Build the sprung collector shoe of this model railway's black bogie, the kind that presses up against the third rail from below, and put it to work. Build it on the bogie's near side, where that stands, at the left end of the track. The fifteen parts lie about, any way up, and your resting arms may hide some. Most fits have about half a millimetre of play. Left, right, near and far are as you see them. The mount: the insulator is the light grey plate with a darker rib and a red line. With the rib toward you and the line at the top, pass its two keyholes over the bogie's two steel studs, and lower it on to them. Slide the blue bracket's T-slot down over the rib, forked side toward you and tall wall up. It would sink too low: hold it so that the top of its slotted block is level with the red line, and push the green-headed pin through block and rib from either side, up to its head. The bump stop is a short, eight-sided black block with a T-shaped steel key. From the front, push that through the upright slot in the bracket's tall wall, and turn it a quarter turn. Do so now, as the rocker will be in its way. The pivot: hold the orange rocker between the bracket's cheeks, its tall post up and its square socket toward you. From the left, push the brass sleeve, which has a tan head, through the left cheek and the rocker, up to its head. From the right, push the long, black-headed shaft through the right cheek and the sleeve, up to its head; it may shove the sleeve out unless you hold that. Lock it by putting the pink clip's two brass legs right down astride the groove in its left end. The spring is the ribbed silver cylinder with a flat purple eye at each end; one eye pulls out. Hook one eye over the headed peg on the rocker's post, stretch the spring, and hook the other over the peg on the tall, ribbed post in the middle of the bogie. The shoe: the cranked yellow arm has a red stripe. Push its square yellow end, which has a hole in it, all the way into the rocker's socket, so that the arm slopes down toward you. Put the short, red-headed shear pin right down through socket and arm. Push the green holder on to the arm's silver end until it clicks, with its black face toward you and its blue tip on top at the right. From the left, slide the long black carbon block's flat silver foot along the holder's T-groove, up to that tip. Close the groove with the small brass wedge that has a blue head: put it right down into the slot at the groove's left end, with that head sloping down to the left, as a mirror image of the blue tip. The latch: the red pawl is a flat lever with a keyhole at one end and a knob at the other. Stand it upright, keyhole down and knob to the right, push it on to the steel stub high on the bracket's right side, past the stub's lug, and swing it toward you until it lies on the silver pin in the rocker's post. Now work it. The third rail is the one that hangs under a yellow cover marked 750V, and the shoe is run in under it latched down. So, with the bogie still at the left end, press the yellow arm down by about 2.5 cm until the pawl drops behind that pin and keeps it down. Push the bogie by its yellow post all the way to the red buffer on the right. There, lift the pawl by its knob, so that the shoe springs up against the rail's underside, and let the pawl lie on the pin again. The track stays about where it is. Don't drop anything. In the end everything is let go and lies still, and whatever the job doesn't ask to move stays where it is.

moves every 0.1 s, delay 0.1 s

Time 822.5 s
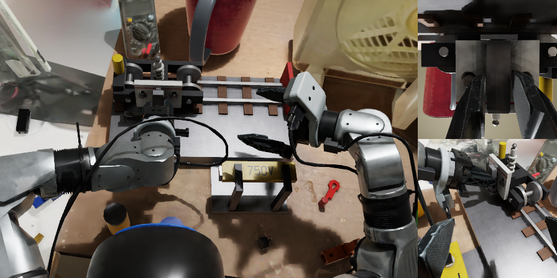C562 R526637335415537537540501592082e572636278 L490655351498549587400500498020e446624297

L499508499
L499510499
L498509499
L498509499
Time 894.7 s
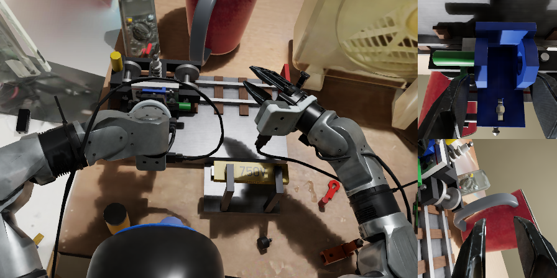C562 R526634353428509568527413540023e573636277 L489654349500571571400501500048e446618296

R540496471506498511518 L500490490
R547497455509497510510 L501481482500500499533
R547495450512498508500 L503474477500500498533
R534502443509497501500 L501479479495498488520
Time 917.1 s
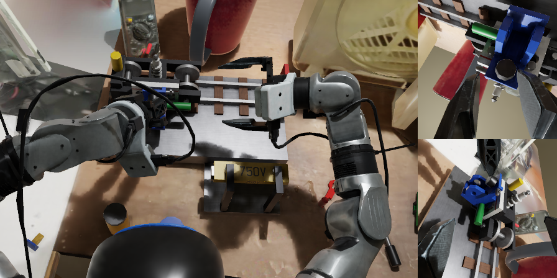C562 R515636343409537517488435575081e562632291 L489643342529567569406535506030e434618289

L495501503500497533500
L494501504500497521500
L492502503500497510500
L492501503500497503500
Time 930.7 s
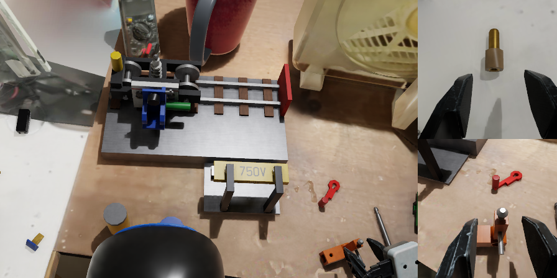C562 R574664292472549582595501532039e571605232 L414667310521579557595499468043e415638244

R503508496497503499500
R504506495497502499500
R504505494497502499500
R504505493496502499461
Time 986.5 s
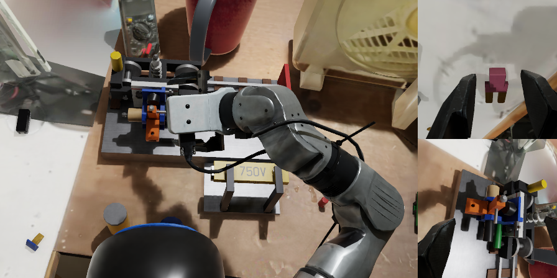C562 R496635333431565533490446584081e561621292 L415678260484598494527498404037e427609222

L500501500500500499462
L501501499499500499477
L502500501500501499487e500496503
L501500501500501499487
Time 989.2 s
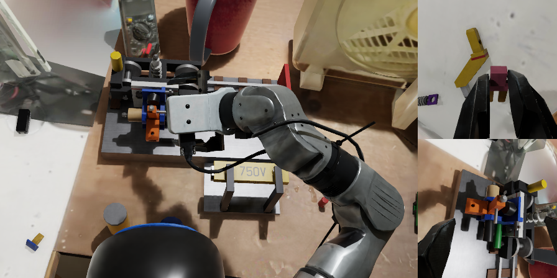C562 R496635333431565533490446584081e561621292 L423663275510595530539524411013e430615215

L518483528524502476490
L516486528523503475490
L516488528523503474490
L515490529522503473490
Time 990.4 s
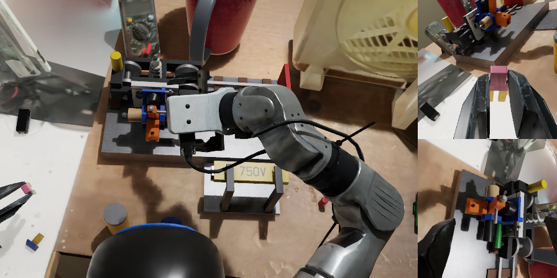C562 R496635334431565533490446584081e561621292 L444652309577512563556535425013e418645234

L530488529500520495490
L519494517498513499490
L508500506497506500490
L502502499497502501490
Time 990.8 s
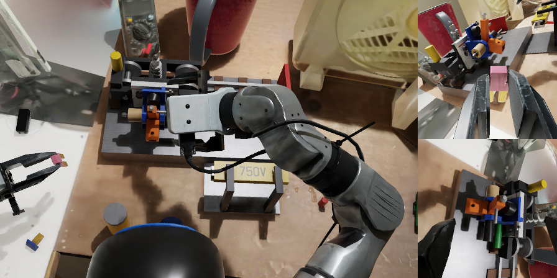C562 R496635334431565533490446584081e561621292 L453649318589505546542532415013e417648250

L501495500
L501494501
L501493501
L501493501
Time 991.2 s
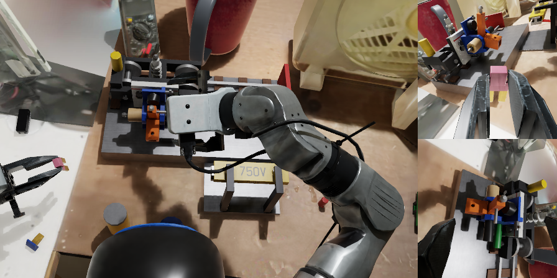C562 R496635334431565533490446584081e561621292 L453651318589507545542530414013e417648250

L501493501
L501493501
L501493501
L501492501
L501492501
L501494501
L501494501
L501494501
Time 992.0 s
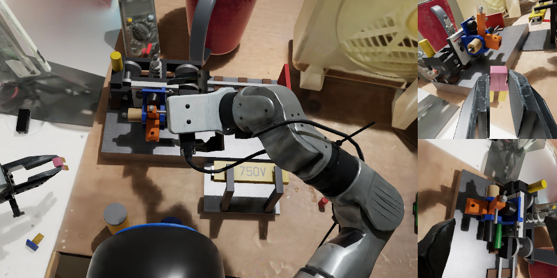C562 R496635334431565533490446584081e561621292 L453650318589507545541530414013e417648250

L501495501
L501495500
L501495500
L501495500
L501494501
L501494501
L501495501
L501496500
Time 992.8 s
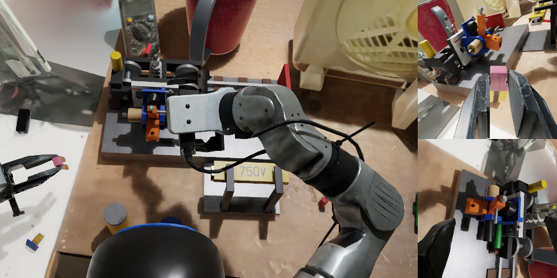C562 R496635334431565533490446584081e561621292 L453650318589507545541530414013e417647250

L501496500
L501497500
L500497500
L500497500
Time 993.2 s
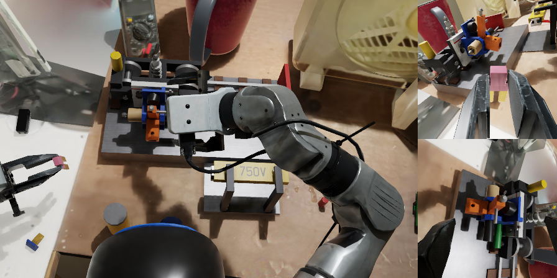C562 R496635334431565533490446584081e561621292 L453649318589507545541531414013e417647252

L500497500
L508489510502507502490
L515482520503514505490
L519477526502517507490
L519482526498517509490
L528491530495516510490
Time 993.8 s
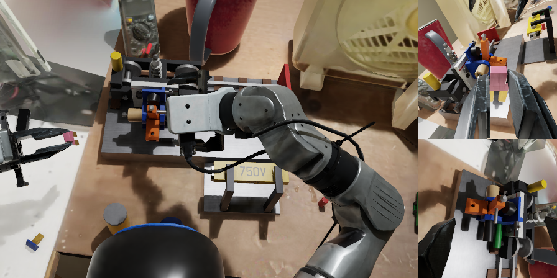C562 R496635334431565533490446584081e561621292 L459639325595508530524540412013e419646265

L537499535493514511490
L537511530492511512490
L533516524493507512490
L518515513496503509490
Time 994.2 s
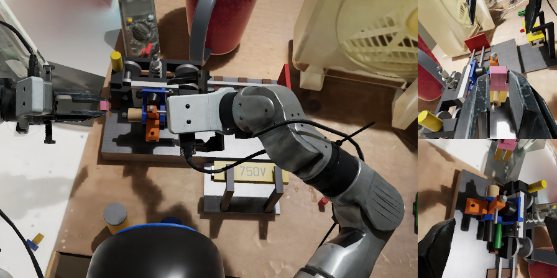C562 R496635334431565533490446584081e561621292 L472636336598518512504538408013e428642284

L508508506498501505490
L502503502
L502500501
L503499500
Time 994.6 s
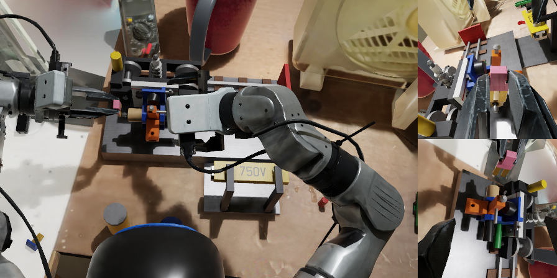C562 R496635334431565533490446584081e561621292 L475639338597524510501535406013e431641287

L503498500
L504498500
L504498500
L503498499
L503498500
L504498500
L503498500
L503498499
L504500500
L505503500502502501490
L504505501503502501490
L504507502503502501490
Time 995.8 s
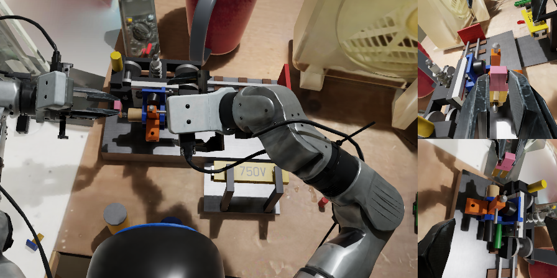C562 R496635334431565533490446584081e561621292 L475640338597523509501535406014e431641288

L503506502
L503505502
L502504501e500495501
L503504501e499494501
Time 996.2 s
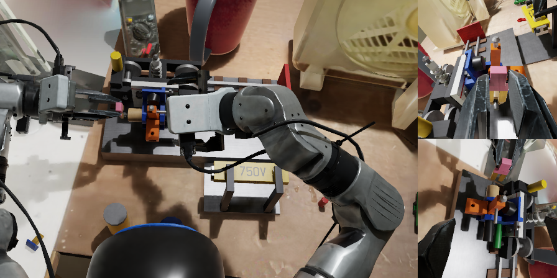C562 R496635334431565533490446584081e561621292 L475642339597524509500536407014e432642288

L503501501
L504498501
L503497501
L503496500
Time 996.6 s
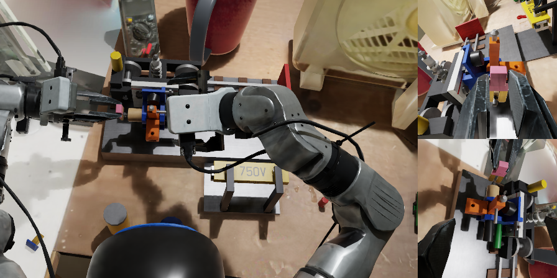C562 R496635334431565533490446584081e561621292 L475644339597524509500536407014e432641288

L503496500
L503496500
L503496500
L503496500
L504496500
L503498499
hold
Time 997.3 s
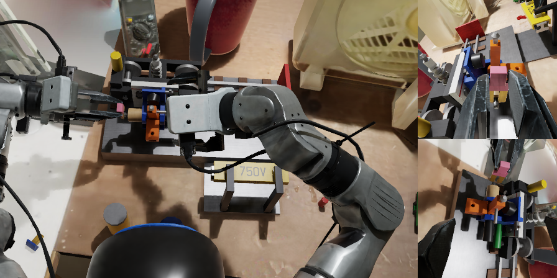C562 R496635334431565533490446584081e561621292 L476643339597524509499537407014e432641288

L502499500
hold
hold
hold
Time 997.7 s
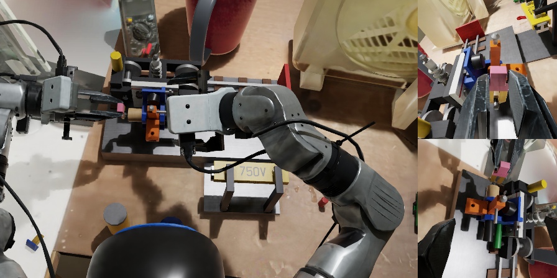C562 R496635334431565533490446584081e561621292 L476643339597524509499537407014e432641289

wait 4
L501500500
L502501500
L503501500
L503502500
L503503500
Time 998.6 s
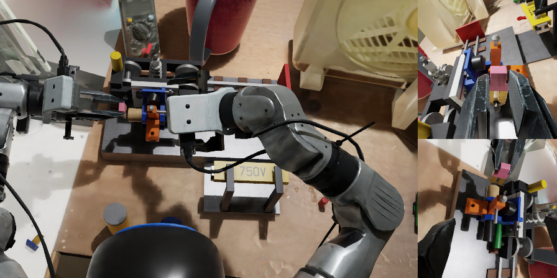C562 R496635334431565533490446584081e561621292 L477643339597524509499537407014e433641289

L503503501
L502504501
L501505501
L500505501
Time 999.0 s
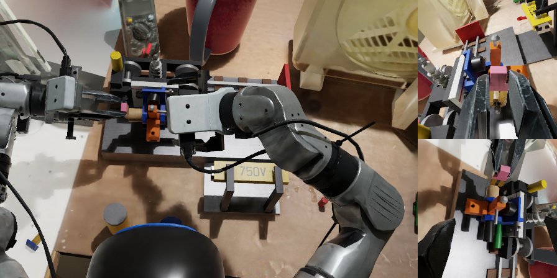C562 R496635334431565533490446584081e561621292 L477643339597524509499538407014e433641289

L501505501e499496500
L501506501e499496500
L501505500
L500504501
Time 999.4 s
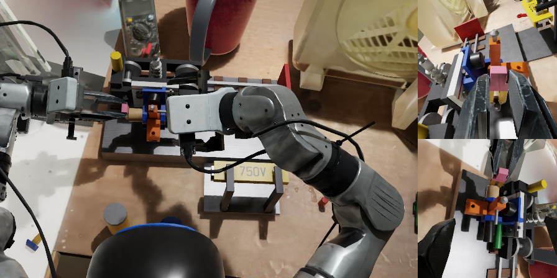C562 R496635334431565533490446584081e561621292 L477645340597525508499537407014e433640289

L500503501
L500503501
hold
hold
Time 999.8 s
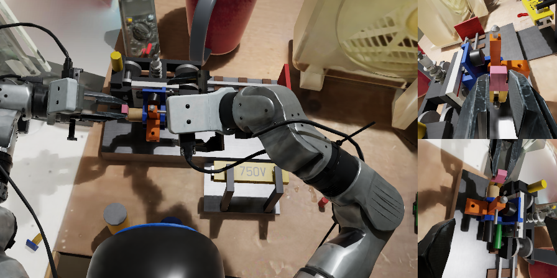C562 R496635334431565533490446584081e561621292 L477646340597524508499537407014e433640289

hold
hold
L500504501
L500507503
L500508504
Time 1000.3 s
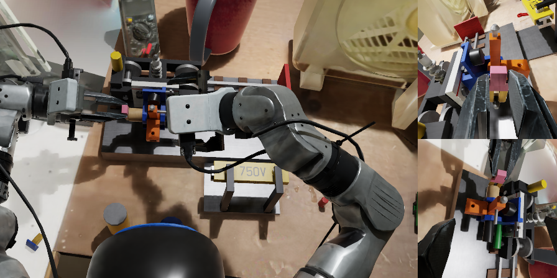C562 R496635334431565533490446584081e561621292 L477646340597524508499537407014e434641290

L500508503
L500506502
L500506502
L500507503
